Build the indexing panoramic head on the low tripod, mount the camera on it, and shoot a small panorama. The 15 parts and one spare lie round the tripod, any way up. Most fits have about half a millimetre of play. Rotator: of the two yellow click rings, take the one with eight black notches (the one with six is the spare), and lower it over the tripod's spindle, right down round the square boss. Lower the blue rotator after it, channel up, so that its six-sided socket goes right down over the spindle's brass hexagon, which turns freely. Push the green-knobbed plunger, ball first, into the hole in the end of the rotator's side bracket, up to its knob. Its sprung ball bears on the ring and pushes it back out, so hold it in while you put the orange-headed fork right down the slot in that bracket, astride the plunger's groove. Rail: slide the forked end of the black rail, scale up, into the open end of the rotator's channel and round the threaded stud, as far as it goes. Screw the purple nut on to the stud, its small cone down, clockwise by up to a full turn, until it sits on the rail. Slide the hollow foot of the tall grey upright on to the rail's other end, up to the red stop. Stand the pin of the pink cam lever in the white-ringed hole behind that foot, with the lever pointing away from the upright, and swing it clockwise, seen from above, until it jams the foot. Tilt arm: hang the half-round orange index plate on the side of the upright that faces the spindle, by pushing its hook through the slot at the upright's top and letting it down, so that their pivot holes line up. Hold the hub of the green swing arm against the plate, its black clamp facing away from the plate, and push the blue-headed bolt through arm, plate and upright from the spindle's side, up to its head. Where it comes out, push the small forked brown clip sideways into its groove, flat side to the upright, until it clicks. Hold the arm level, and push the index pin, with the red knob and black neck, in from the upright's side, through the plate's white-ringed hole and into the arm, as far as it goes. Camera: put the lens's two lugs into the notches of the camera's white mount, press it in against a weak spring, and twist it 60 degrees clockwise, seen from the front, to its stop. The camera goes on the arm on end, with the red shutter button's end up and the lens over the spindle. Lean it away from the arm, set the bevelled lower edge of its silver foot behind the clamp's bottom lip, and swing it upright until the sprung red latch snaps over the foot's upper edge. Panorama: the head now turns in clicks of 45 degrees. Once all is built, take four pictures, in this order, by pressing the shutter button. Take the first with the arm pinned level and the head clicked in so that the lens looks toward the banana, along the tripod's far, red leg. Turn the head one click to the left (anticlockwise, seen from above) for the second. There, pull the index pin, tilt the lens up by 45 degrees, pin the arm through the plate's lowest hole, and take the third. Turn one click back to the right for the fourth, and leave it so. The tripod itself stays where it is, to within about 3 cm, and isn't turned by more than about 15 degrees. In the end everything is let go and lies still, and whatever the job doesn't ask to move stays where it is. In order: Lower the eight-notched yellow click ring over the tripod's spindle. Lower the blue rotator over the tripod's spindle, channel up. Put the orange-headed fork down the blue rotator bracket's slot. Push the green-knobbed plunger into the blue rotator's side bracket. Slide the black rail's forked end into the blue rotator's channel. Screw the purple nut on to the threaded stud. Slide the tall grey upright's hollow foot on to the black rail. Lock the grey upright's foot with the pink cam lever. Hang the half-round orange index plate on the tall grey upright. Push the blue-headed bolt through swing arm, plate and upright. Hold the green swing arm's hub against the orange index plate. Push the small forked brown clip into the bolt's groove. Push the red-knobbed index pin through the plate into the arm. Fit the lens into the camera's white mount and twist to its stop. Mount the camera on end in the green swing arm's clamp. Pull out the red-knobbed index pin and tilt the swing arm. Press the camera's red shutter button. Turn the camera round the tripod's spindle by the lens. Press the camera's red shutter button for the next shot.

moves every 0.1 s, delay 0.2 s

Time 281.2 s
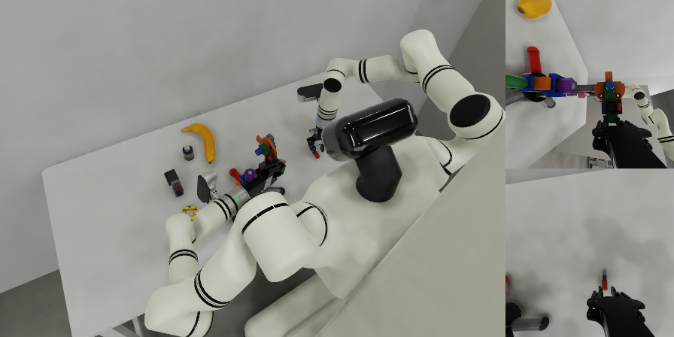C556 R556750434500600500596500527025e598640418 L520704387572517567513401511022e470668284

R501503501
R501506500
R501505500
R501505500
R501507500
R501506499
R500505499
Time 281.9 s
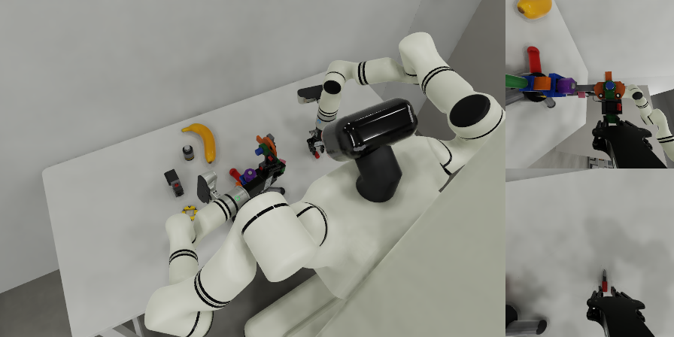C556 R556752434500600500596500527025e597642418 L520704387572517567513401511022e470668284

R500506500e499510496
R501505500e500510497
R503506498
R502507499
R500505499
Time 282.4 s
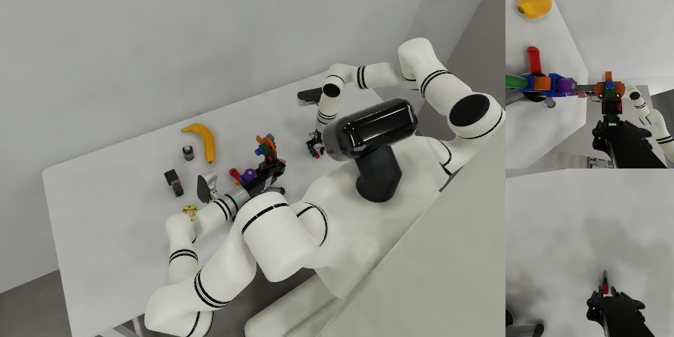C556 R556755434500600500596500527025e597645417 L520704387572517567513401511022e470668284

R500503499
R500503500
R500503500
R500503500
R500503500
